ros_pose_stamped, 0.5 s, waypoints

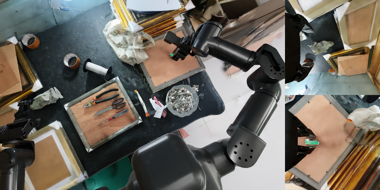R 477 -337 48, 21 16 -97, 63 -78 1, 31. L 507 475 133, 57 -7 -82, 80 -21 57, 104. Camera 225 -3 967, 13 -7 -99, -43 -90 0
right_pose: {position: {x: 0.4773, y: -0.3368, z: 0.0484}, orientation: {x: -0.934, y: -0.333, z: -0.125, w: 0.042}}
right_gripper: {position: 0.0308}
left_pose: {position: {x: 0.5067, y: 0.4749, z: 0.1332}, orientation: {x: 0.747, y: 0.593, z: 0.212, w: 0.213}}
left_gripper: {position: 0.1036}

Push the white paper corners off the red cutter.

right_pose: {position: {x: 0.4502, y: -0.3121, z: 0.0870}, orientation: {x: -0.944, y: -0.296, z: -0.139, w: 0.039}}
right_gripper: {position: 0.0260}
left_pose: {position: {x: 0.5066, y: 0.4749, z: 0.1331}, orientation: {x: 0.748, y: 0.593, z: 0.212, w: 0.212}}
left_gripper: {position: 0.1044}
